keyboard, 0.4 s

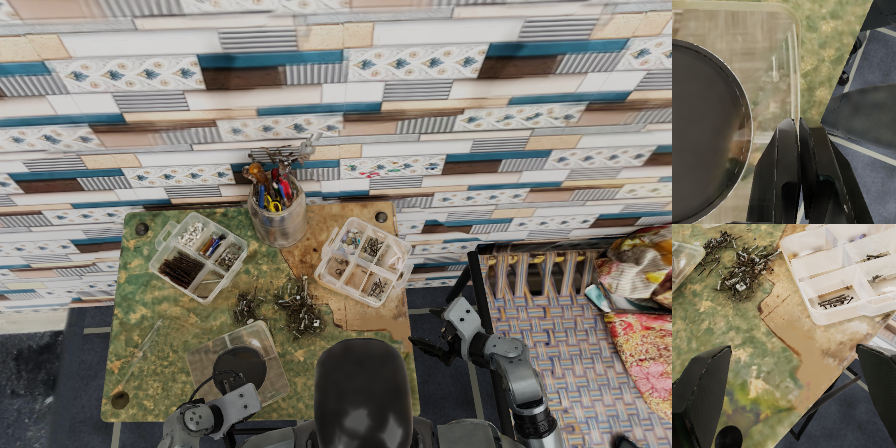R 176 949 266, -72 52 46, 62 21 75, 68. L -146 1054 130, 55 80 25, 40 0 -91, 2. Camera 1095, 1 89 45, 100 -1 0

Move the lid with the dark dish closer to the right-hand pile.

R> a19 f6 w5 q4 j1 x5 L> d11 f1 s16 e11 x2
